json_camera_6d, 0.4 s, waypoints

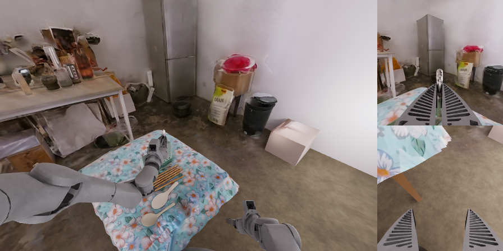R 264 495 791, 1 45 89, 100 2 -2, 119. L -148 73 895, 7 -47 88, 100 4 -6, 10. Base. Camera 721, 0 -84 -54
{"right": {"position": [0.264, 0.495, 0.791], "rotation": [0.023, -0.894, 0.447, 1.000, 0.015, -0.021], "gripper": 0.119}, "left": {"position": [-0.148, 0.073, 0.895], "rotation": [0.006, -0.881, -0.474, 0.997, 0.040, -0.061], "gripper": 0.010}, "base": [0.000, 0.000, 0.000]}

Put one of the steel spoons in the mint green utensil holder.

{"right": {"position": [0.264, 0.495, 0.791], "rotation": [0.023, -0.893, 0.449, 1.000, 0.015, -0.022], "gripper": 0.119}, "left": {"position": [-0.148, 0.076, 0.898], "rotation": [0.005, -0.879, -0.476, 0.997, 0.039, -0.060], "gripper": 0.000}, "base": [0.000, 0.000, 0.000]}
